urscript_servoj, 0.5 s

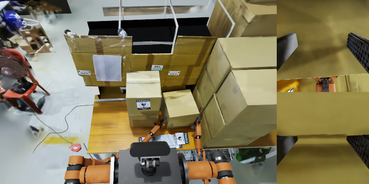R joints 83 -79 -77 -78 -5 -17 -72, 511 -485 138, 99 -16 2, -2 0 100, 73. L joints -94 -109 154 -54 -44 -29 -40, 504 -206 134, 71 -71 4, -7 -1 100, 73. Camera -146 42 1503, 57 -1 -82, -4 -100 -1
servoj([1.4529, -1.3722, -1.3478, -1.3658, -0.0924, -0.3019, -1.2572]) # right
rq_move(0) # right
servoj([-1.6337, -1.8970, 2.6813, -0.9490, -0.7726, -0.5006, -0.6988]) # left
rq_move(0) # left

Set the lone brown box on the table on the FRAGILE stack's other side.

servoj([1.3715, -1.3534, -1.3550, -1.4845, -0.0693, -0.2568, -1.2424]) # right
servoj([-1.5465, -1.8861, 2.6113, -1.1295, -0.7514, -0.3489, -0.6000]) # left
rq_move(1) # left
